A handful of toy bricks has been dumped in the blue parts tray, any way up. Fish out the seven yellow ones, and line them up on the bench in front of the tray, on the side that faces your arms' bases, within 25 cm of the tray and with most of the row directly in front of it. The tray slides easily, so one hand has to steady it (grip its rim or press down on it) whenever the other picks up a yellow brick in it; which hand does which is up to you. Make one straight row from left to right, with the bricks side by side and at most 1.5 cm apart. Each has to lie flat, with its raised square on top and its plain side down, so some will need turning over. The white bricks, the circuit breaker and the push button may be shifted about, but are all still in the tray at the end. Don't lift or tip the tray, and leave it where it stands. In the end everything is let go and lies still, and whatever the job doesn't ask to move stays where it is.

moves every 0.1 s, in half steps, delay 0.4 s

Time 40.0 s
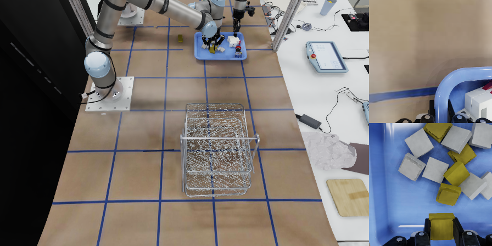C561 R542735515499600499600501499031 L586745560499597474499474403016

R504492500
R502496500
hold
hold
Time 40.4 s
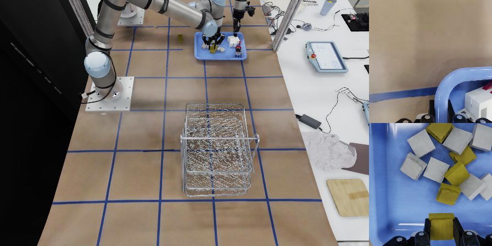C561 R542734515499600500600501501031 L586745560499597474499474403016

hold
hold
R472506522
R401512575
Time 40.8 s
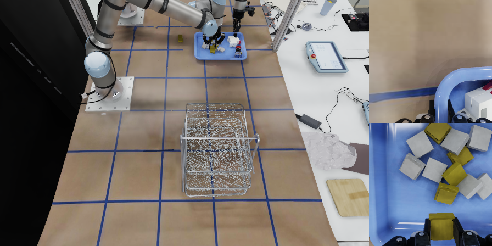C561 R543733515500600500600500501031 L586745560499597474499474403016

R304522633
R316520622
R252526641
R307520601
R277522599
R303520579
R349516556
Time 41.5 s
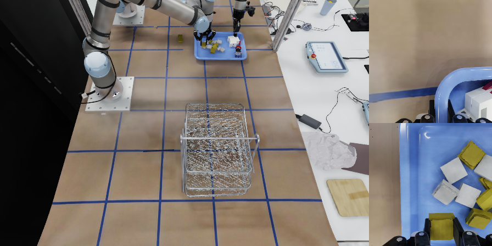C561 R526735527500600500600500501031 L586745560499597474499474403016

R398510533
R442506517
R470504508
R486502504
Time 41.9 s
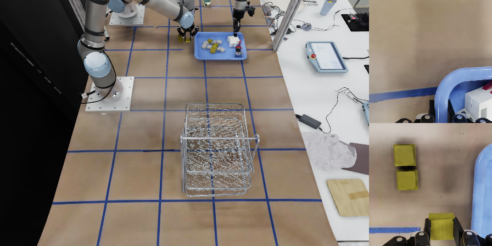C561 R501737539500600500600500501031 L586745560499597474499474403016

R492502502
R496502500
hold
hold
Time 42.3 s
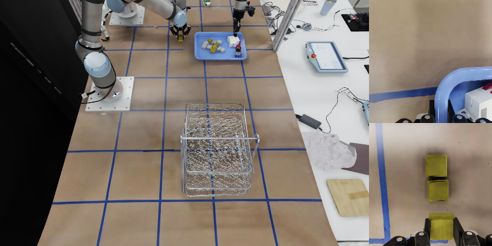C561 R492738542500600500600500501031 L586745560499597474499474403016

hold
hold
R502510500498500500490
R502522500
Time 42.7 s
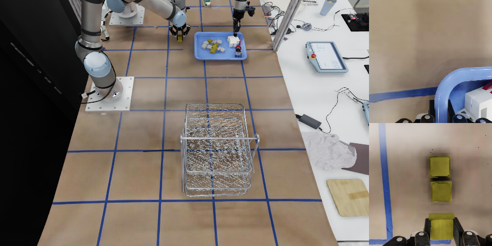C561 R491738543500600500600500501031 L586745560499597474499474403016

R502532500496500500490
R500542500
R500544500
R500544500
R498538500
R498530500
R498522500
R498516500
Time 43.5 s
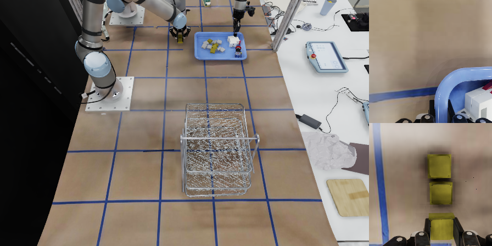C561 R492742543500600499600500501031 L586745560499597474499474403016

R498512500
R498510500498500500514
R498508500498500500514
R500506500498500500514
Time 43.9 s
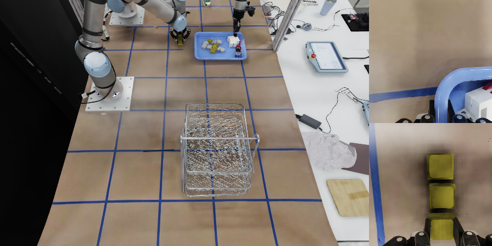C561 R492746543500600499600500501031 L586745560499597474499474403016

R500504500498500500514
R500490500500500500509
R502476500
R500476500
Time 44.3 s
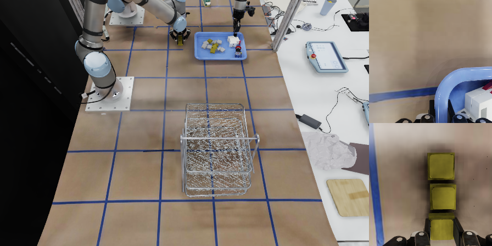C561 R492747543500600498600500501033 L586745560499597474499474403016

R502466502506516500500
R502460502512532500500
R502454502518546500500
R502450500524556500500
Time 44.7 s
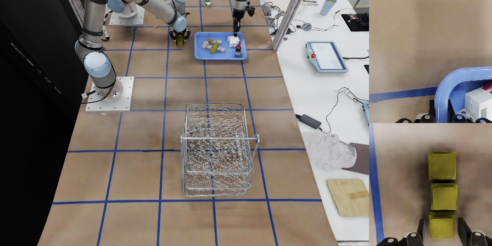C561 R491747542500600497600500501045 L586745560499597474499474403016

R502460500520546500500
R502470500514532500500
R502480500508518500500
R500488500504510500500
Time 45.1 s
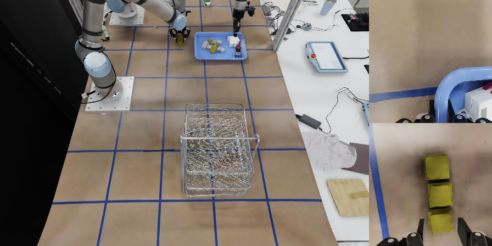C561 R491743543500600501600500491045 L586745560499597474499474403016

R500492500
R500494498
R502496498
hold
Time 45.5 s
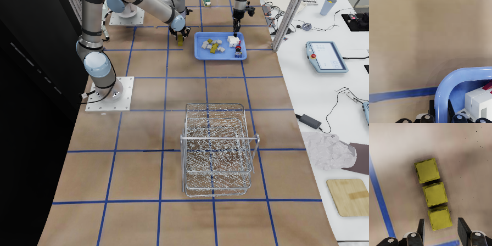C561 R491739543500600507597501476045 L586745560499597474499474403016

hold
hold
hold
hold
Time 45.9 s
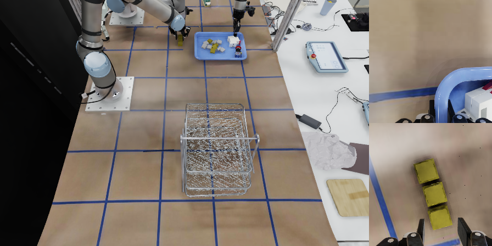C561 R491738543501600508596502474045 L586745560499597474499474403016

R532496494
R616484470
R719468431
R701472433
R761462392500502500500
R697472411
R716468383
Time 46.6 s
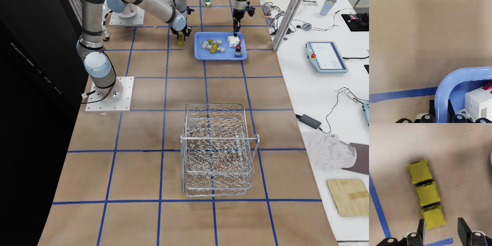C561 R497737542501600508597501474045 L586745560499597474499474403016

R687472387
R639480412
R591488439
R550494465
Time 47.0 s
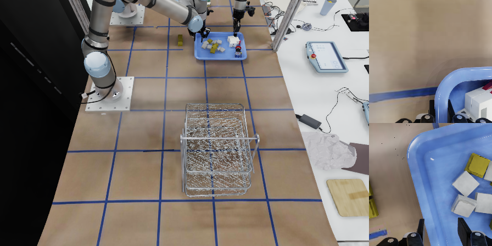C561 R524733531501600508596501473045 L586745560499597474499474403016

R524500484
R510502494
hold
R492502506
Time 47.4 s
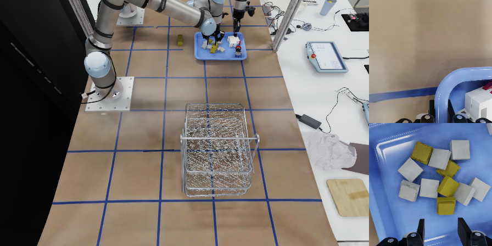C561 R543730520501600508596501473045 L586745560499597474499474403016

R490502508
R490502508
R490502508
R494500506
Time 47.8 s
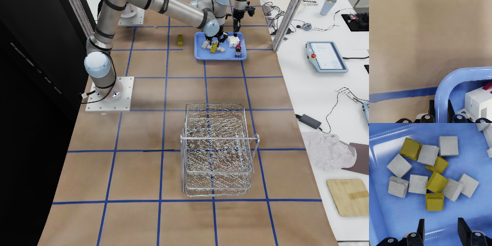C561 R546730518501600508596501473045 L586745560499597474499474403016

R496498502
R500496500
R502496498
R504496498
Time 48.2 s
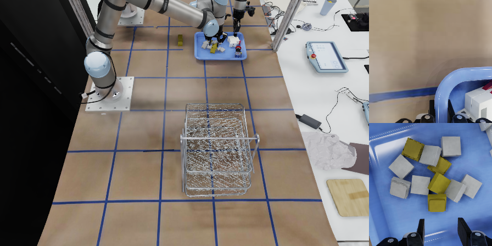C561 R545731519501600508596502473045 L586745560499597474499474403016

R504498498
R502498498
hold
R502510498
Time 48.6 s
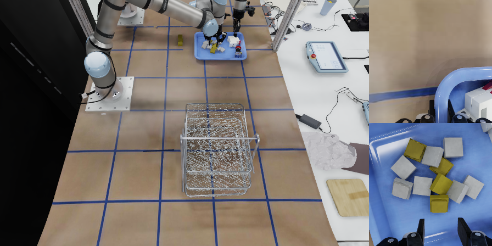C561 R544730519501600508596501473045 L586745560499597474499474403016

R502524500502500498500
R502534502
R500546502
R496554504
R496556504
R496556504
R496556504
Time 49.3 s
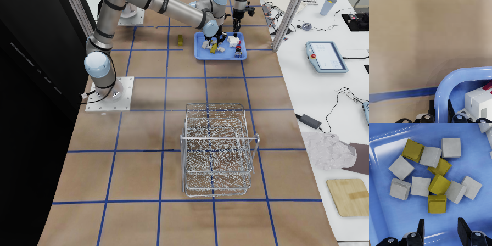C561 R545731519502600509596500473045 L586745560499597474499474403016

R496552506
R496548506
R496544506
R496540506
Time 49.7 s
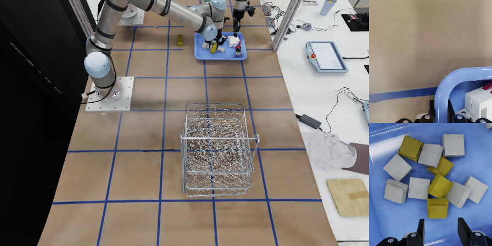C561 R545737519502600509596500473045 L586745560499597474499474403016

R496534504
R496528504
R496520504
R494516504
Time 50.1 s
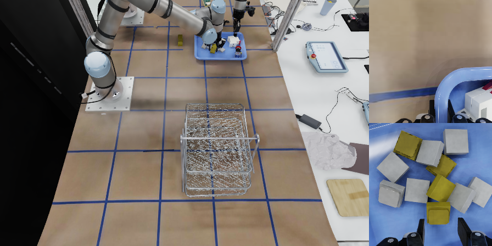C561 R545742520502600509596500473045 L586745560499597474499474403016

R494514504500500500472
R494512504500500500472
R494510504500500500472
R496510502
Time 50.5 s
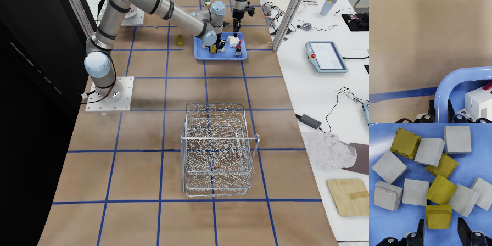C561 R546744520502600509596500473045 L586745560499597474499474403016

R496508502500500500485
R494508502498500502487
R494498500498500502487
R494488500498500502487
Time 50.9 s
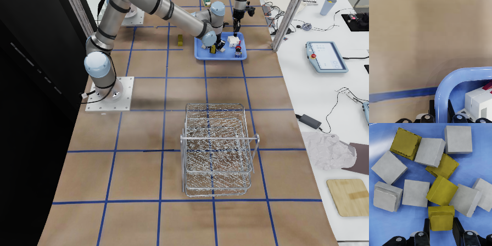C561 R546745520503600509596500473031 L586745560499597474499474403016

R494478500492496504490
R496468498486492504490
R500458498476486502490
R502450498468480502490
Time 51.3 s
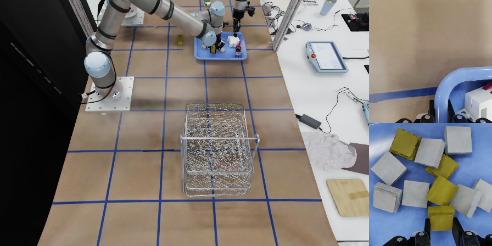C561 R546745520503600509596499473030 L586745560499597474499474403016

R502450498460476505490
R502450498454474505490
R500452498452472507490
R500454496450470507490
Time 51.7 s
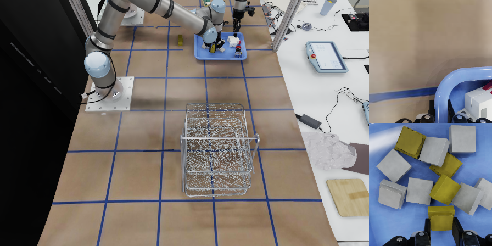C561 R545743520501600505597500475030 L586745560499597474499474403016

R500464498462478505490
R500474498474484504490
R500486500484490502490
R500492500492496502490
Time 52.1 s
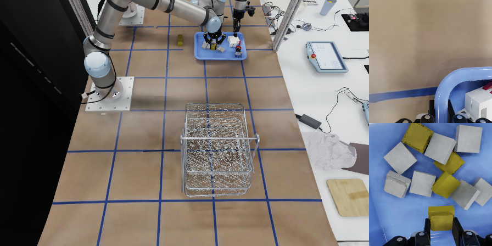C561 R545737520500599486599498486030 L586745560499597474499474403016

hold
hold
hold
hold
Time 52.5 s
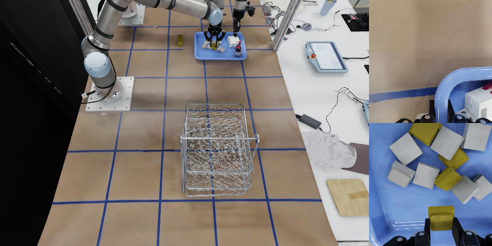C561 R545733519499596473600499494030 L586745560499597474499474403016

hold
hold
R470502514500498500490
R393508543496496500490
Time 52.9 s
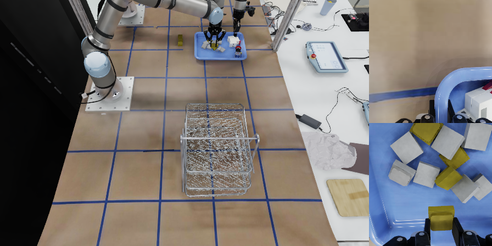C561 R545733519499596472600499495030 L586745560499597474499474403016

R291514571492492502490
R307510565492494500490
R243514563488492500490
R305510541492494500490
R276512531490492500490
R302510519492492500490
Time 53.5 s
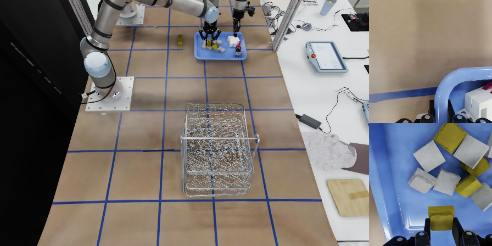C561 R534734524499595470600500496030 L586745560499597474499474403016

R350508510494494500490
R402504503
R446502501
R474500500
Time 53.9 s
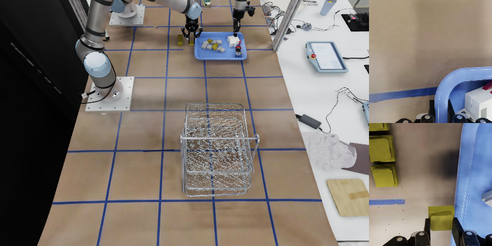C561 R507736530499594466600500499030 L586745560499597474499474403016

R490498500
hold
R508498500
R510498500
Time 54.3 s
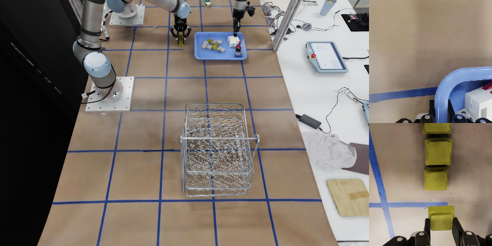C561 R492737531500593464600501501030 L586745560499597474499474403016

R510498500
R510498500
R508500500
hold
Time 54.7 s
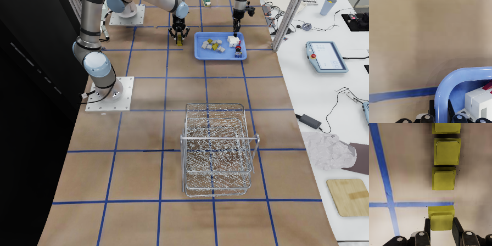C561 R490737531500593464600500501030 L586745560499597474499474403016

hold
R498504500
R496502500
R496502500
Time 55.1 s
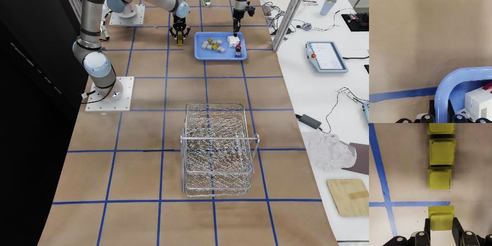C561 R492736531500593464600500501030 L586745560499597474499474403016

hold
hold
R496512500
R498522500
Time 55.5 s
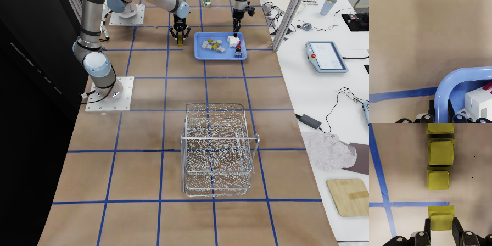C561 R492737531500593464600500501030 L586745560499597474499474403016

R498532500
R500538500
R500542500
R500542500
R500534500
R502526500
R502518500
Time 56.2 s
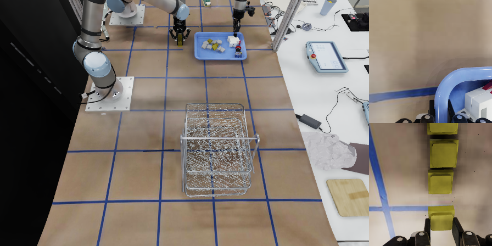C561 R492740531500593464600500501030 L586745560499597474499474403016

R502512500
R502508500
R502506500498500500515
R502504500498500500515
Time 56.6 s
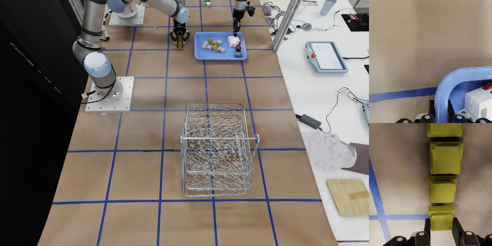C561 R492744531500593464600500501030 L586745560499597474499474403016

R502502500498500500515
R502500500500500500515
R500486500500500500509
R500474500
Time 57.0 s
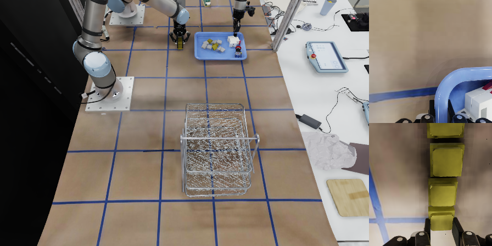C561 R492746531500593464600500501030 L586745560499597474499474403016

R500474500
R502464502508484500500
R502460502514470504500
R500456504522456506500
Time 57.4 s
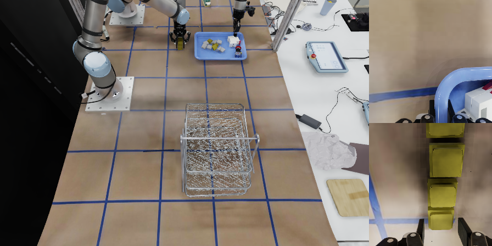C561 R492746531500593463600501501045 L586745560499597474499474403016

R500452502526448508500
R500462502522458506500
R500472500516470504500
R500482500510482502500
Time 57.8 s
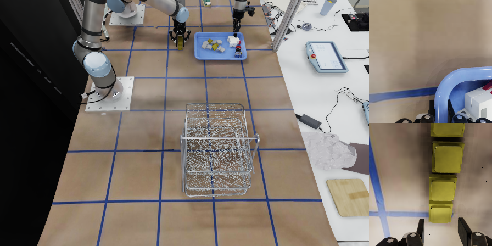C561 R492742531501594465600501506045 L586745560499597474499474403016

R500490498504490500500
R500494498
R500494498
R500496498
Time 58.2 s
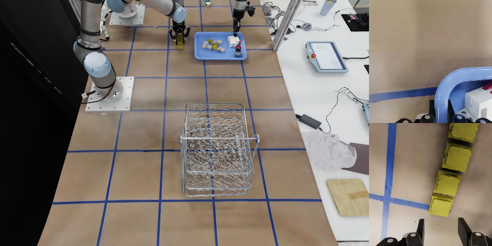C561 R492738531504597474597503524045 L586745560499597474499474403016

hold
hold
hold
hold
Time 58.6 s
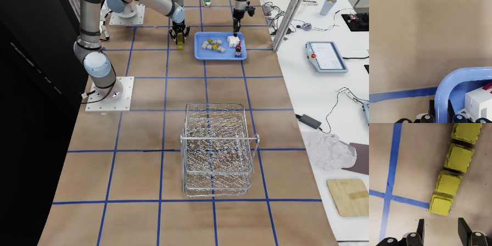C561 R492737531505597476596502528045 L586745560499597474499474403016

hold
R510500504502500502500
R532496508504494504500
R568492515508486506500
R610486519512476510500
R650480520518466512500
R682474516522458512500
R706470509524452510500
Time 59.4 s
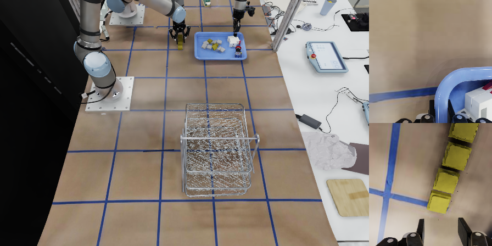C561 R493736531505597476596502528045 L586745560499597474499474403016

R716466499524448508500
R714466487524448504500
R700468479522452502500
R672472476520458500500
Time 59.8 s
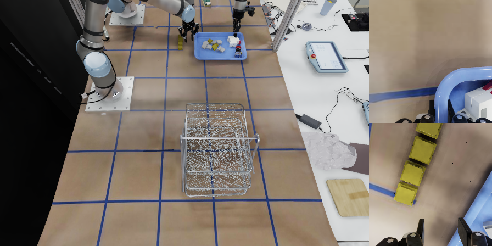C561 R509734534503599483592504540045 L586745560499597474499474403016

R630478478514468500500
R584488485510480500500
R548494491506488500500
R524498496504494500500
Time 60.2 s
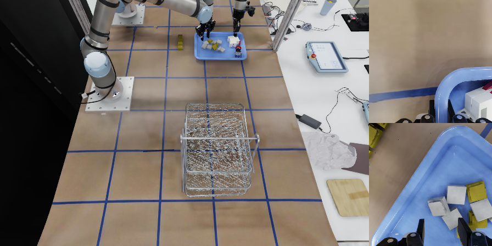C561 R535730533503600494581501559045 L586745560499597474499474403016

R512502498
R506502500
R502504500
R502504502
